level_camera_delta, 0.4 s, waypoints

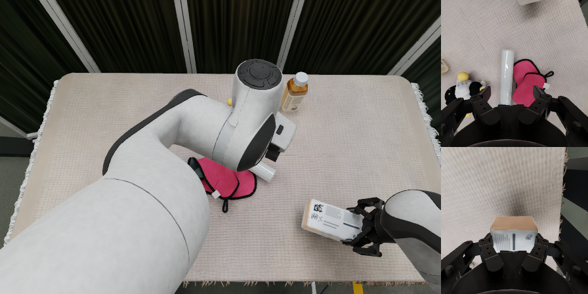R 348 720 85, -38 92 10, -31 -3 -95, 70. L 83 647 270, 6 100 2, -48 4 -88, 85. Camera 812, 1 92 40, 100 -1 0

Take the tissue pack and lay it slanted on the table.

R544554469504505497460 L524545520498509507500
